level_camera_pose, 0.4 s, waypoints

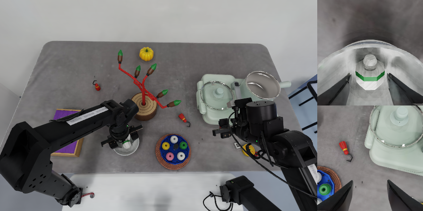R 260 547 224, -11 82 56, 98 0 20, 42. L -110 729 194, 9 98 -16, 90 -1 43, 42. Camera 770, 4 89 46, 100 -4 0
R565637306489582556598500520042 L473682298509598484590499543042

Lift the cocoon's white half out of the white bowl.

R565637306489582556598500519042 L473685298508598484591500542041
